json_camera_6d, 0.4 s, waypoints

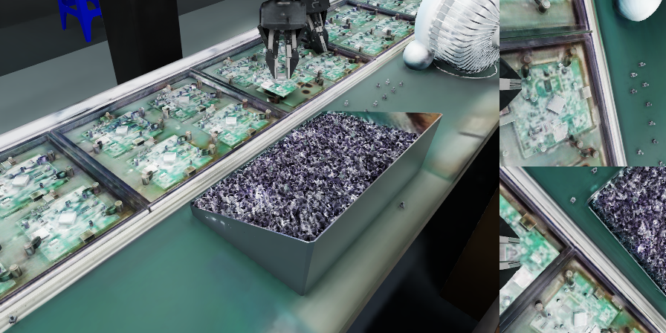R 61 -183 770, 1 96 28, -100 2 -4, 18. L 165 -280 944, 31 94 14, -84 34 -42, 0. Camera 404, 1 -77 -64
{"right": {"position": [0.061, -0.183, 0.770], "rotation": [0.042, 0.279, -0.959, -0.999, 0.025, -0.036], "gripper": 0.018}, "left": {"position": [0.165, -0.280, 0.944], "rotation": [0.448, -0.011, -0.894, -0.839, 0.340, -0.424], "gripper": 0.000}}

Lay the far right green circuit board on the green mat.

{"right": {"position": [-0.035, -0.121, 0.663], "rotation": [0.041, 0.276, -0.960, -0.999, 0.023, -0.036], "gripper": 0.000}, "left": {"position": [0.164, -0.280, 0.950], "rotation": [0.450, 0.004, -0.893, -0.839, 0.344, -0.422], "gripper": 0.000}}
